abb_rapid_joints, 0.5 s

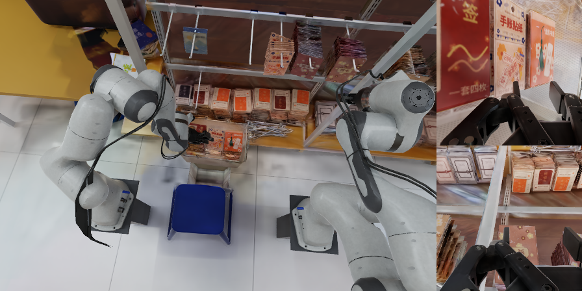R joints -3 -65 2 -164 -3 131 0, 354 -464 834, 52 -7 -85, 4 100 -5, 66. L joints -33 48 -5 -125 -132 141 -96, 360 53 327, 12 -73 -67, 12 -66 74, 40. Camera -159 -25 1583, 37 2 -93, 9 -100 1
T_ROB_R: MoveAbsJ [-3.2,-65.2,2.3,-164.3,-2.5,131.1,0.2], vmax, fine, tool0;
T_ROB_R: g_MoveTo 65.6;
T_ROB_L: MoveAbsJ [-33.4,47.8,-4.6,-124.9,-131.9,140.6,-96.4], vmax, fine, tool0;
T_ROB_L: g_MoveTo 40.4;

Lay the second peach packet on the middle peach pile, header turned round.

T_ROB_R: MoveAbsJ [-16.8,-65.7,56.8,-160.2,-0.9,141.7,53.8], vmax, fine, tool0;
T_ROB_R: g_MoveTo 22.6;
T_ROB_L: MoveAbsJ [-30.7,26.5,-2.2,-146.5,-126.5,136.5,-86.7], vmax, fine, tool0;
